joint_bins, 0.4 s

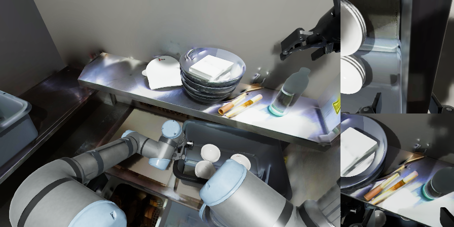R joints 45 -101 42 -52 -69 -43, 374 -356 733, 50 0 -87, 2 -100 1, 87. L joints -116 -95 -120 -31 87 163, 439 -69 162, 34 -21 -92, 20 97 -15, 64. Camera -91 1 974, 69 0 -72, 2 -100 2

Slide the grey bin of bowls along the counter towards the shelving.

128 128 128 128 128 128 253 128 128 128 127 128 128 70
